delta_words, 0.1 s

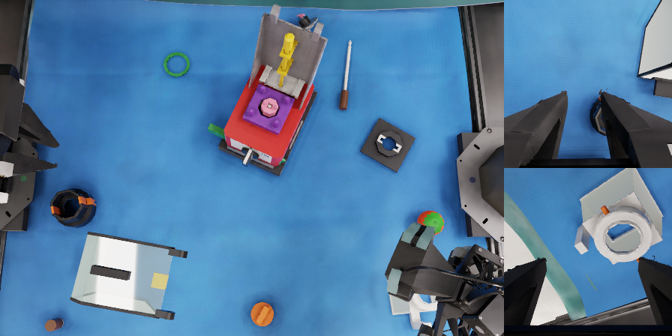R 266 647 -53, -4 100 -8, 49 9 87, 67. L -257 563 146, 49 87 -1, 0 -1 -100, 23. Camera 790, 1 97 22, 100 -1 0

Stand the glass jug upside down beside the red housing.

R right 12 down 6 away 11 tipaway 3 ccw 2 tipright 2 open 1 L right 0 tipaway 0 open 1
